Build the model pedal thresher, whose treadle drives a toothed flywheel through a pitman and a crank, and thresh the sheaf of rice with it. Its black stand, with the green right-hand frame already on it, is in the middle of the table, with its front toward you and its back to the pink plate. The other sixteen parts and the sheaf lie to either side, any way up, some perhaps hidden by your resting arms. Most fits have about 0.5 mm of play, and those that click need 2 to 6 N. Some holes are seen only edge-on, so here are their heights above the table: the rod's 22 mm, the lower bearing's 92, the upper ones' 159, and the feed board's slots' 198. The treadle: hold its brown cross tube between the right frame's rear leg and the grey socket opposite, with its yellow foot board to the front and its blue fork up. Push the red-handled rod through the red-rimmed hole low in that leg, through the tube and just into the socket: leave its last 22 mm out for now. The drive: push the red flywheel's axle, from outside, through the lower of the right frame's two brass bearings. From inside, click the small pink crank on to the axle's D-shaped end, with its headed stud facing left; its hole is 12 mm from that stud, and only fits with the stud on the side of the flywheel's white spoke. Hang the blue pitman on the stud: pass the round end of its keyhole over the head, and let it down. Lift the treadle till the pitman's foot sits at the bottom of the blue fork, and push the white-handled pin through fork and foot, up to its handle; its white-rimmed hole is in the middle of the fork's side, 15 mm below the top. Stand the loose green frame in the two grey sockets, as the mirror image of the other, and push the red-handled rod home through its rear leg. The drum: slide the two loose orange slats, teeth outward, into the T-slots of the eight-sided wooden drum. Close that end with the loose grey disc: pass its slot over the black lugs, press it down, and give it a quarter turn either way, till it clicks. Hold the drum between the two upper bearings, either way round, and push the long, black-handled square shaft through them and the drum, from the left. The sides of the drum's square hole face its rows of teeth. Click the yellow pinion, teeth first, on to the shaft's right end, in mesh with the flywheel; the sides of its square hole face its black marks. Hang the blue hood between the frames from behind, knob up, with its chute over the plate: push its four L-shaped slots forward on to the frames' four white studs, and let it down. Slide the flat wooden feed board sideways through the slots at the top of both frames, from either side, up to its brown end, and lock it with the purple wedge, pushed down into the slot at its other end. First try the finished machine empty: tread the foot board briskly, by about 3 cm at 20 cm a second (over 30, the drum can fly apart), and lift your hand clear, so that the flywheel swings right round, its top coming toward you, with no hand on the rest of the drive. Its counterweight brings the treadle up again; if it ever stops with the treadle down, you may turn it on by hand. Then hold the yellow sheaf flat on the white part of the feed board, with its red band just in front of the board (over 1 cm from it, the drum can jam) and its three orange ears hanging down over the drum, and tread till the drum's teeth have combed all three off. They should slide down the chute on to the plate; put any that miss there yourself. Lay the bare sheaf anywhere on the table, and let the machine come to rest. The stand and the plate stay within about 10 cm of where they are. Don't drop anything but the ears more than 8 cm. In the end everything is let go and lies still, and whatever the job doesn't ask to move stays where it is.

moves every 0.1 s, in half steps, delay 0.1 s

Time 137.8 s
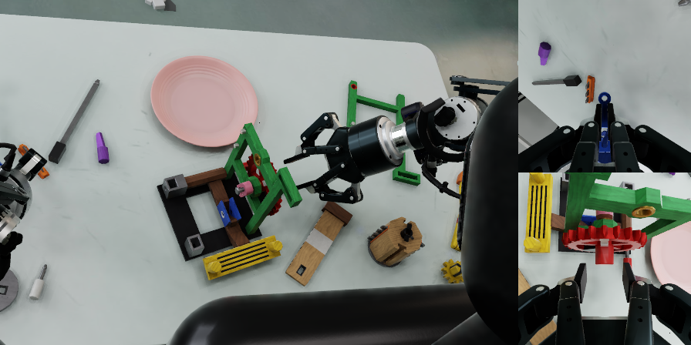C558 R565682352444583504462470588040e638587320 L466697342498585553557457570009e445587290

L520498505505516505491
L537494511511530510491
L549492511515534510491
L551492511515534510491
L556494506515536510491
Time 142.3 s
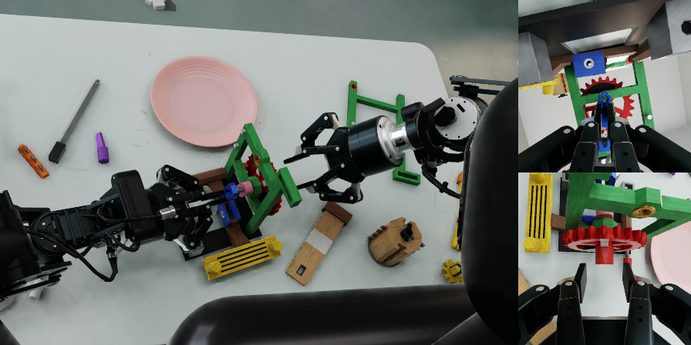C558 R565682352444583504462470588040e638587320 L541692344587525543539520410009e456628288

hold
L504500503500500502491
L510502503497500504491
L513498506
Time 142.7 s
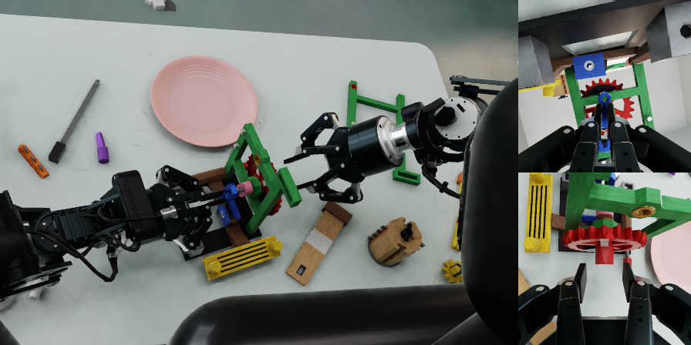C558 R565682352444583504462470588040e638587320 L541693344586527543539520410009e456629288

L515496506
L514496504e503512492
L511496506e501512490
L506498503
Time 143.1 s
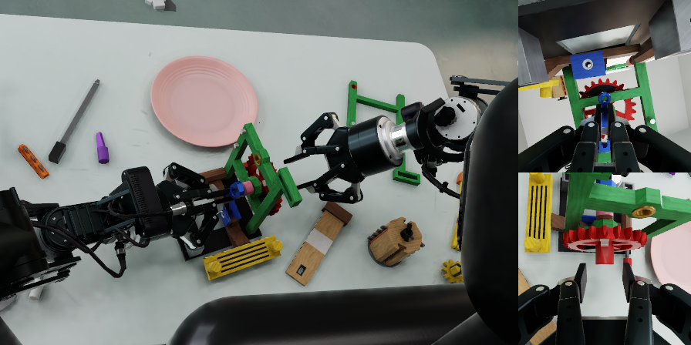C558 R565682352444583504462470588040e638587320 L543692345586527543539520410009e456629288

L504498501
L504498499
L504498499
L504498501
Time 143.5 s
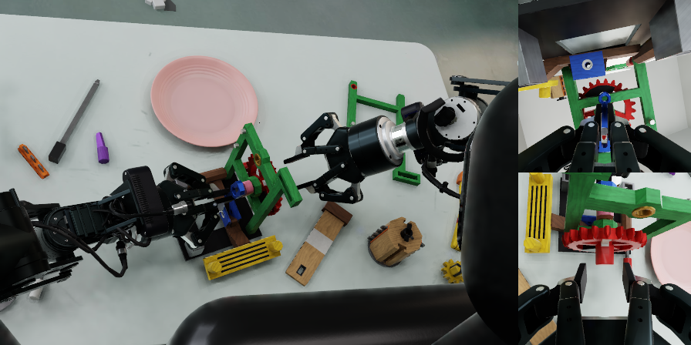C558 R565682352444583504462470588040e638587320 L544692345586527543539520410009e456630288

hold
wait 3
L504498501
L506500503
L508500503
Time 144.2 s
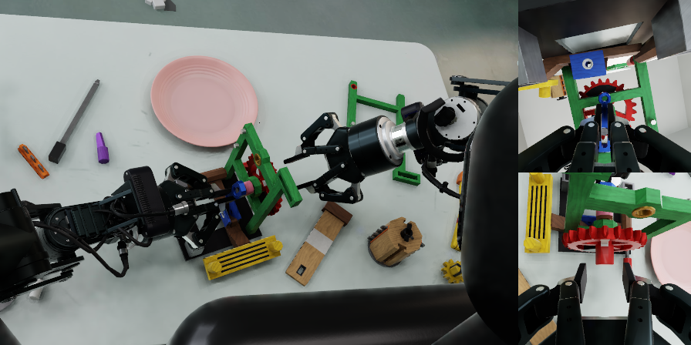C558 R565682352444583504462470588040e638587320 L544692345586527543539520410009e457630288

L508500503
L504500503
hold
hold
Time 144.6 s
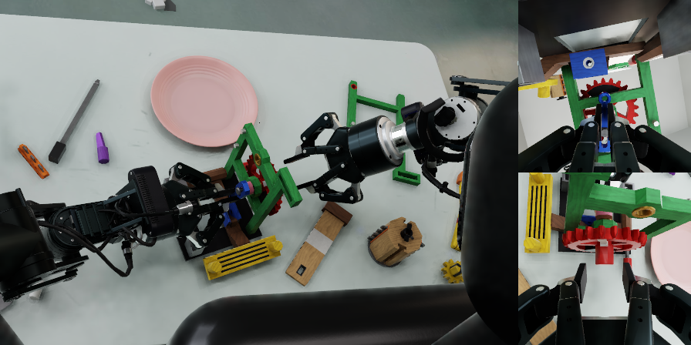C558 R565682352444583504462470588040e638587320 L545692345586527543539519410009e458630288

hold
L499504504
L499510504
L497514504
L498516502
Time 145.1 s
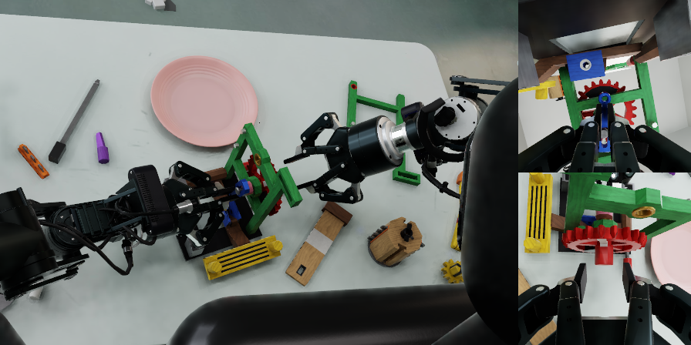C558 R565682352444583504462470588040e638587320 L545693347586526543539520410009e459631288

L498518502
L498518500
L498514498
L498508498
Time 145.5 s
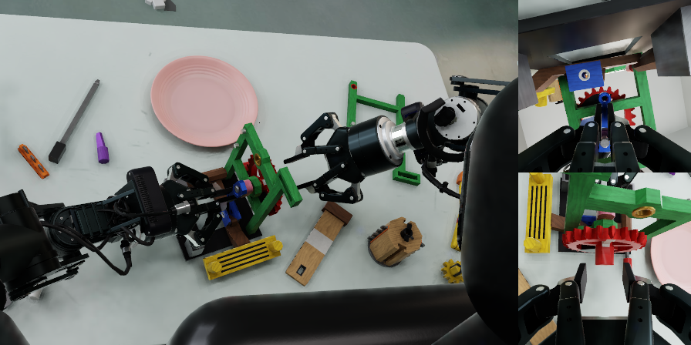C558 R565682352444583504462470588040e638587320 L545696347586526543539520410009e460633288

L498504498
L498504498
L498504498
L498504498
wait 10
L502498502
hold
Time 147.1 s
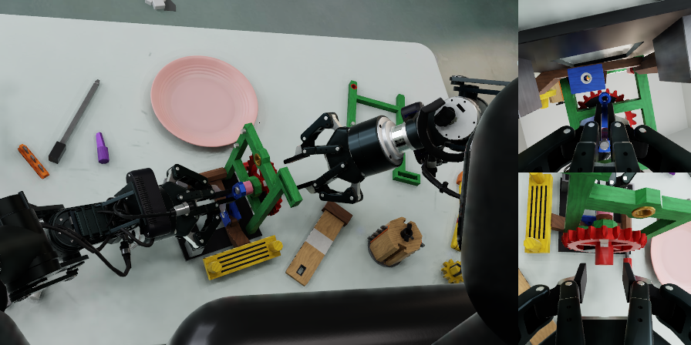C558 R565682352444583504462470588040e638587320 L545696347586527543539520410009e460633288

L502496502500500500514
L502496502500500500508
L502496502500500500505
L502496500
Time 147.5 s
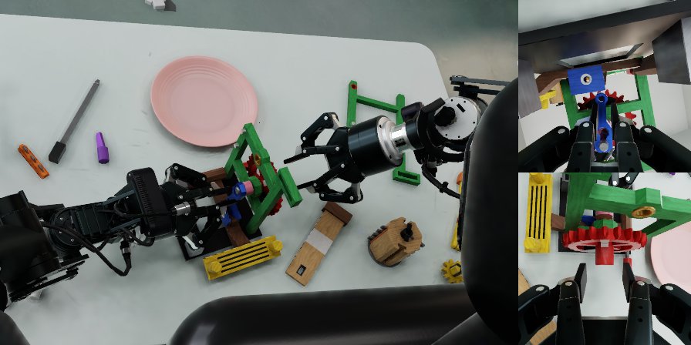C558 R565682352444583504462470588040e638587320 L545696347586528543539519410017e460633288

L502496500
hold
L494496487
L487496474
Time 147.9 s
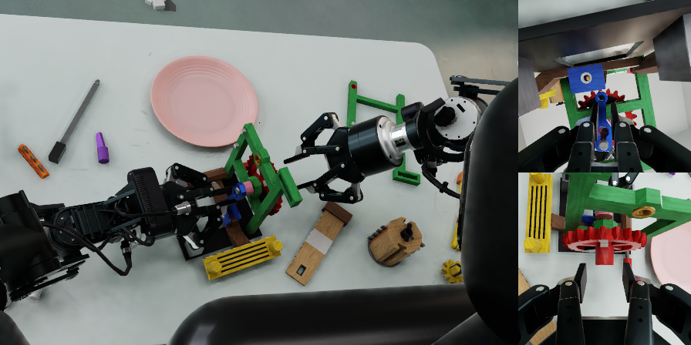C558 R565682352444583504462470588040e638587320 L545695346586527543539520410017e459632288

L484498470
L491500481
L494500485
L494500483
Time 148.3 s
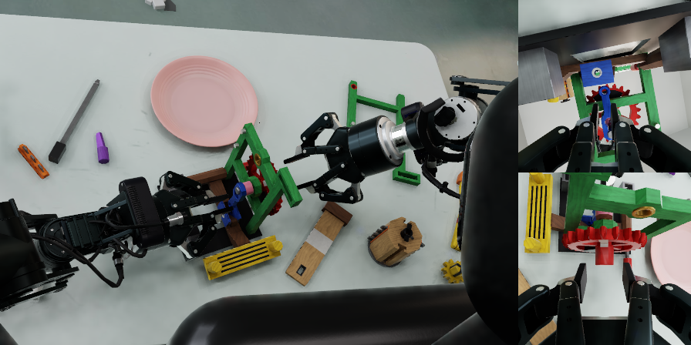C558 R565682352444583504462470588040e638587320 L543695342586527543539520410017e456631286

L493502481
L492502483
L492500485
L494500485
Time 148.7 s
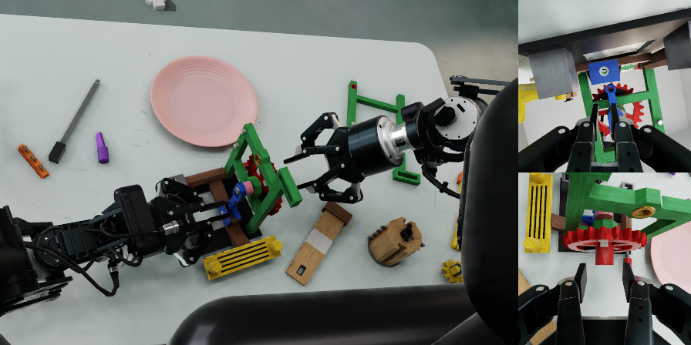C558 R565682352444583504462470588040e638587320 L541695339586527543539520410017e454630285

L496500487
L497500492
hold
hold
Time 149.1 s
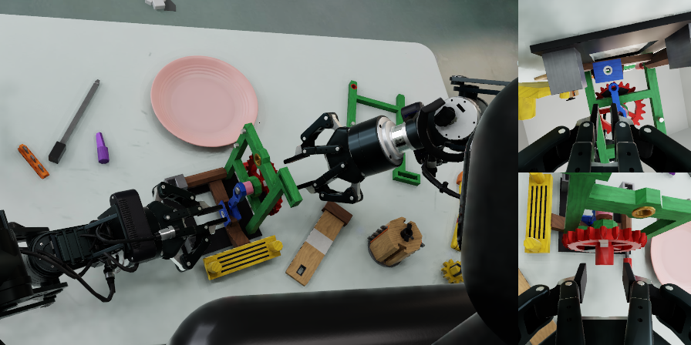C558 R565682352444583504462470588040e638587320 L540695338586527543539520410017e453630284

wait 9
L490502499496496503509
L480504495489492505509
L466500495481486507506
L458496496477482509500
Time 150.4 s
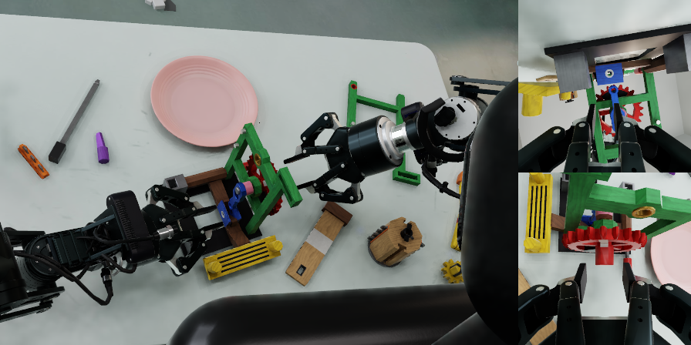C558 R565682352444583504462470588040e638587320 L537696336582534546544513411025e449627282

L450490495476478511500
L446490495476476511500
L446490493476476511500
L444492494478476511500
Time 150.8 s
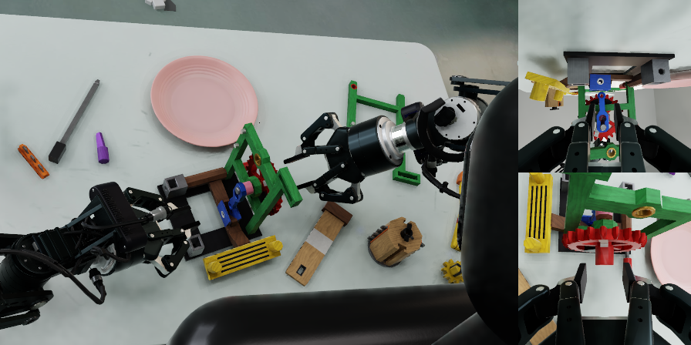C558 R565682352444583504462470588040e638587320 L526695335571549551558501418025e442619279

L443492492479476509500
L439496490478474511500
L439498486480472511500
L440498482480472511500
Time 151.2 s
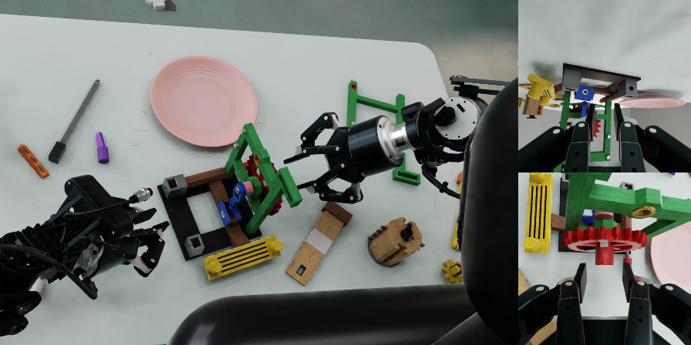C558 R565682352444583504462470588040e638587320 L514695332556563554573495432025e437612274

L439502476480474511500
L439502474480474511500
L438504469480472511500
L440504466480472511500
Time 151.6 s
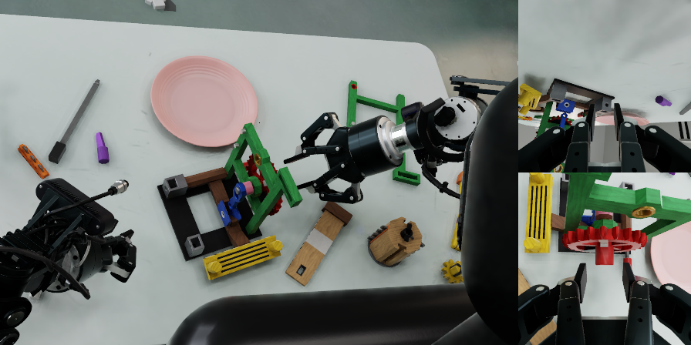C558 R565682352444583504462470588040e638587320 L501696326539575554585492449025e434607269

L441508460480474511500
L443508458482474512500
L464506471489484507500
L468506467487486506500
